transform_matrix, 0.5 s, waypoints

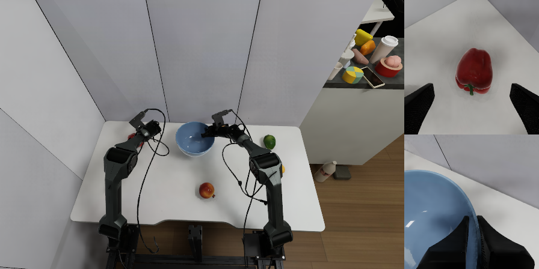R 529 -34 130, 53 56 -63, 58 -79 -21, 9. L 476 334 109, 28 55 -79, 84 -54 -8, 98. Camera -170 -36 1091, 57 3 -82, 4 -100 0
right matrix: 0.618 0.577 0.535 0.529 0.250 -0.789 0.562 -0.034 0.746 -0.214 -0.631 0.130; gripper: 0.009
left matrix: 0.466 0.839 0.279 0.476 0.639 -0.538 0.550 0.334 0.612 -0.078 -0.787 0.109; gripper: 0.098

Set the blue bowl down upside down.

right matrix: 0.829 0.343 0.442 0.487 -0.015 -0.776 0.630 -0.040 0.559 -0.529 -0.638 0.138; gripper: 0.000
left matrix: 0.529 0.813 0.245 0.454 0.753 -0.582 0.306 0.290 0.391 0.022 -0.920 0.134; gripper: 0.099
